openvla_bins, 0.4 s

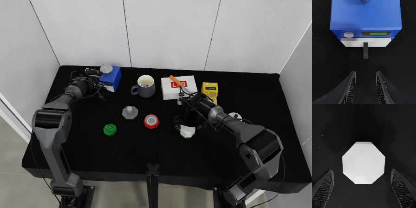R 139 95 1000, -1 44 90, 100 -5 3, 77. L -267 -54 1143, 10 10 99, 98 16 -12, 27. Camera 961, 0 -58 -81

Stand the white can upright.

128 137 145 127 129 128 195 128 128 128 128 128 128 68
